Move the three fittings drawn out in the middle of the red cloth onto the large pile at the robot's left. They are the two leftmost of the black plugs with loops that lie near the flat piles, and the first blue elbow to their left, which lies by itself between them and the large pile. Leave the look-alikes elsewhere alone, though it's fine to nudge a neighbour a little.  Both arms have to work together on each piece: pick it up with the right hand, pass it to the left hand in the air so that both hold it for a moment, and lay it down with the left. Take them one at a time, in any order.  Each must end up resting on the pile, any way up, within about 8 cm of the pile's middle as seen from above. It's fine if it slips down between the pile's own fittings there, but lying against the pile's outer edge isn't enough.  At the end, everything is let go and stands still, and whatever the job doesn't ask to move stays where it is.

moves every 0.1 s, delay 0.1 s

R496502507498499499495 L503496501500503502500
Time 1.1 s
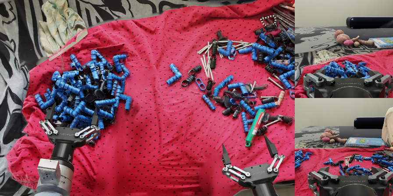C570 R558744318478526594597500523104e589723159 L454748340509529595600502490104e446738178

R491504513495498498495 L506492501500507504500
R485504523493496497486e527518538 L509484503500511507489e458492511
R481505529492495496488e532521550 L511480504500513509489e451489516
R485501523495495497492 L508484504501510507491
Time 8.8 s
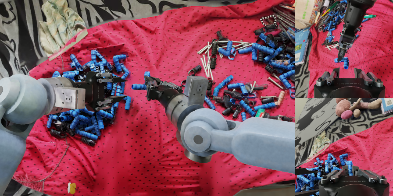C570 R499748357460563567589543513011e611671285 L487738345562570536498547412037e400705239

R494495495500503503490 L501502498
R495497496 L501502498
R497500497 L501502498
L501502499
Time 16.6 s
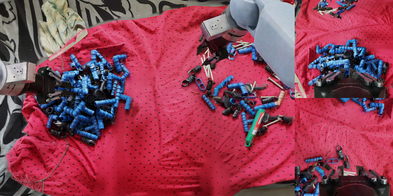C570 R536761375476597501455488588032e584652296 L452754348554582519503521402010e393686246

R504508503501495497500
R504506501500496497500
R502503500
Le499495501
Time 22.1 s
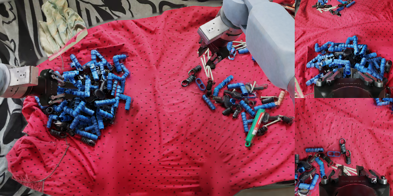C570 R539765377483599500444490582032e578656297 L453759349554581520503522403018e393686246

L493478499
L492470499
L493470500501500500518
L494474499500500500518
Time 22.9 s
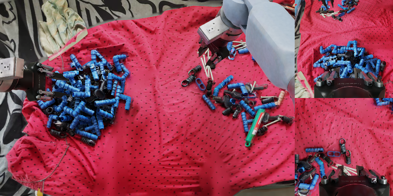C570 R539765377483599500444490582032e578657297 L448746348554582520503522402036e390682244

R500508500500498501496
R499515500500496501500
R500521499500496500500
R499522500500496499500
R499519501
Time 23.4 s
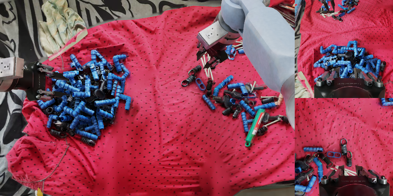C570 R538772377482598499439490578028e575662297 L448746348554582520503522402036e390681244

R500517501
R502511501e499513498 Le498492500
R502508501e502510498 Le497492501
R497502500500501502472 L498501499
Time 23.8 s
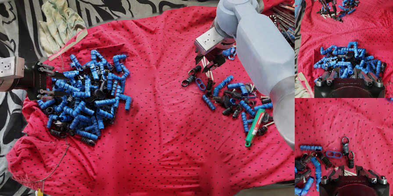C570 R537777377483599499438490578028e573667297 L449745348554581520503522403036e390680244

R500501500500501501472
R501500500500500500482
R501500501500500500491
R501500501500501500491
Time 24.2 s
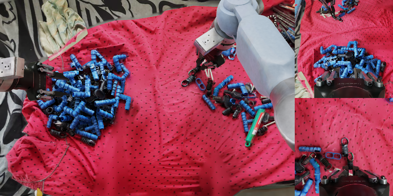C570 R537777377483599499438490578011e573668297 L449746348554582520503522402036e390679244

R500500500500501500491
R499494503
R498488505
R492477502501503503490 L506499500501500499500
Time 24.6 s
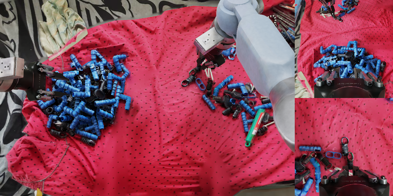C570 R537776377484599499438490578011e574666297 L449746348554582520503522403036e390679244

R486468497503505505490 L512497500502501499500
R489474495502503504490 L511498499
R480480488502504505490 L516496500503501499500
R473481485504509507490 L523494501505501499500
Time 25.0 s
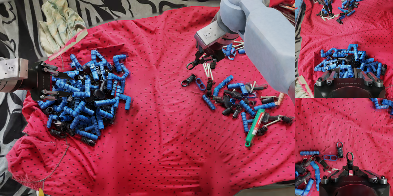C570 R533767376478597505445484582011e583657296 L453744349555580523503525403036e390680244

R477479485503508507490e535485491 L523494499504502499500
R472482482503507508490e532492490 L524495500504502498500
R467485481505510509490 L528495501505501498500
R475489483503506506490 L523497499503502499500
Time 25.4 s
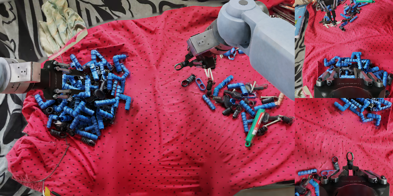C570 R524760371470594515460473588011e595652294 L463742350557577527502532405036e390681244

R473488482503506507490 L524498499503502499500
R472485486505510509490 L526498501505502498500
R479489485503507507490 L523499499504502498500
R475488483503506507490 L523499499503502499500
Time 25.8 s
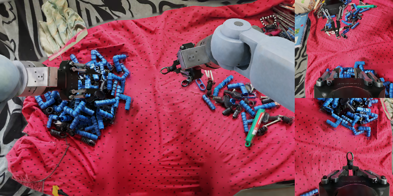C570 R514756365463590523472466590011e602651291 L472741350559575530500537407036e391683245

R474486486505510508490 L525498501504501499500
R477489484503507506490 L524498499504502499500
R479492483502505505490 L519500498503501499500
R483491490503506505490e508510496 L517499500503501499500
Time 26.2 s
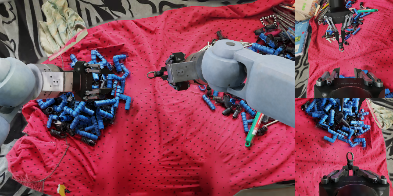C570 R506751361459585533486458590011e607653289 L480740351560572533499542409036e392684246

R484493488502505505490 L517500499502501499500
R486494490501505505490 L514500499502501499500
R489494493501504504490 L511500499
R492495494501503503490e499495500 L509500499501501499500
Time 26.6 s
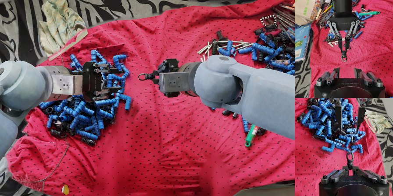C570 R501749358457582538494455589011e608655288 L485739351561571535499545411036e393685246

R494496495501503502490e498491501 L508500500
R495497497502502501490 L507501500501500500500
R493497496501502502490 L508501500502500500500
R494497495500502502490 L508501499
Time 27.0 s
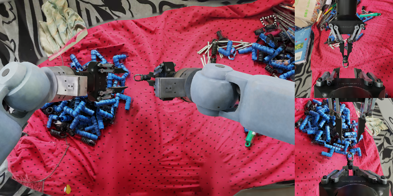C570 R499748356456579542499453588011e608653288 L488739351562570536499547412036e394686247

R495497496500502502490e496490502 L506502498
R498498499e496489502 L503501499
hold
hold
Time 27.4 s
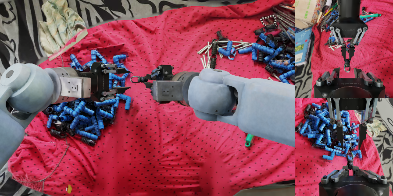C570 R497747355455579542501453588011e607652288 L489739351562569536498548412036e394687247

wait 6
L505506503
L510512505
L511515506
Re494486502 L509514506
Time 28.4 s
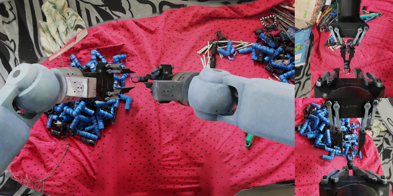C570 R497747355455579542501453588011e607651289 L492743353562570536498547412036e396688249

Re492482503 L506510505
L505507503
L501503502500500500464
L500501501500501500464
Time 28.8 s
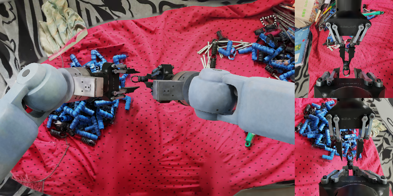C570 R498747355455579542502453588011e606647289 L494745354562570536498547412026e398690251

L499500501500500500475
L499500500500500500491
L499500500500500500491
L499500501500500500491
L500500501
L499500500
L499499500
hold
R500499500500500500522
R500499500500500500522
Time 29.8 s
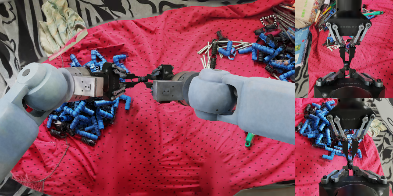C570 R498747355455579542501453588012e605647289 L494746354562569536498547412011e398690251

R500500500500500500519
R500500500500500500506
hold
hold
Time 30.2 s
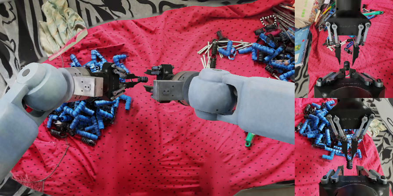C570 R498747355455579542501453588032e606646289 L494745354562570536498547412011e398690251

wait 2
R503493495 L499499500
R507486491 L498498499
R515485493499497498500e508476492 L488497496499500500491
R520489495497494497500e506472491 L478497494497499501491
R526499505496491495500 L468498495496498502491
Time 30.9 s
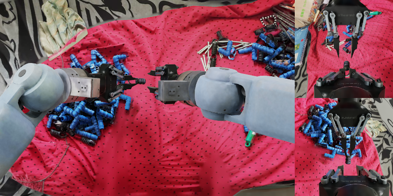C570 R501743352455580540498455589032e608642287 L491745352562570534498546411011e397689250

R527508512495490494500 L466498495495498502491
R524511514496493495500 L471499496496498501491
R522510514496492495500 L470500497496498501491
R524512513495490494500 L467501494495498502491
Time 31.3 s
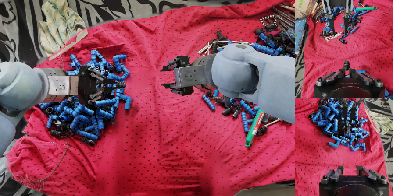C570 R510746355456586526480462591032e606637287 L478745348560574530499538408011e392685245

R522509515496493495500 L469501497496498502491
R522510515496493495500 L471503497496498501491e496500493
R523513513495490494500 L468507495495498501491e496501493
R523512513496492495500 L469509496495498502491
